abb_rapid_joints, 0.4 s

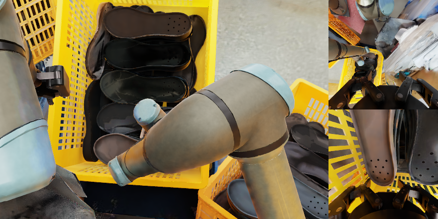R joints -60 -128 -113 -35 68 143, 579 -144 368, 13 -37 -92, 92 -31 25, 88. L joints -74 -53 -86 -103 92 14, 276 163 1034, 43 18 -88, -10 98 15, 88. Camera -107 -24 1457, 63 -5 -78, -8 -100 0
T_ROB_R: MoveAbsJ [-59.5,-128.1,-112.5,-35.0,67.9,143.0], vmax, fine, tool0;
T_ROB_R: g_MoveTo 87.6;
T_ROB_L: MoveAbsJ [-74.0,-53.0,-86.1,-103.4,92.4,14.0], vmax, fine, tool0;
T_ROB_L: g_MoveTo 87.6;

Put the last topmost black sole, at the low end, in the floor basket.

T_ROB_R: MoveAbsJ [-60.0,-129.5,-112.4,-33.6,67.9,142.5], vmax, fine, tool0;
